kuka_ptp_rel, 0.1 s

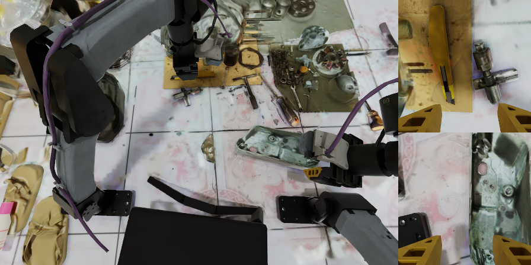R joints -1 49 44 -80 -25 -76, 118 -243 151, 9 42 -90, 97 -23 -1, 40. L joints -33 132 124 -76 1 54, 397 54 113, 7 -6 -100, -100 -6 -6, 45. Camera 53 5 570, 29 3 -96, 3 -100 -2

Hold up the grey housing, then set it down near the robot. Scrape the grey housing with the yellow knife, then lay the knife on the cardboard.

R: PTP_REL {A1 0.01, A2 0.03, A3 0.07, A4 -0.01, A5 0.00, A6 0.01}
R: GRIP(40.1)
L: PTP_REL {A1 0.03, A2 -0.06, A3 0.01, A4 -0.05, A5 0.06, A6 0.02}
L: GRIP(45.1)
